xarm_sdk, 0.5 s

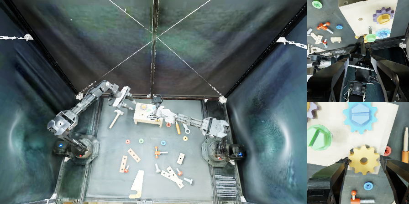R 208 -46 144, 27 0 -96, 12 -99 4, 51. L 241 122 252, -24 -63 -74, 93 -37 1, 36. Camera -209 10 1240, 44 -2 -90, 1 -100 3
right.set_servo_cartesian([208.3, -45.5, 144.2, 177.7, -15.3, 7.6])
right.set_gripper_position(730)
left.set_servo_cartesian([240.8, 122.0, 252.2, 179.2, 42.5, 67.7])
left.set_gripper_position(509)

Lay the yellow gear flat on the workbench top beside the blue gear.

right.set_servo_cartesian([209.1, -44.8, 145.5, 178.3, -15.6, 7.5])
right.set_gripper_position(850)
left.set_servo_cartesian([241.0, 121.8, 252.1, 179.1, 42.5, 67.5])
left.set_gripper_position(506)
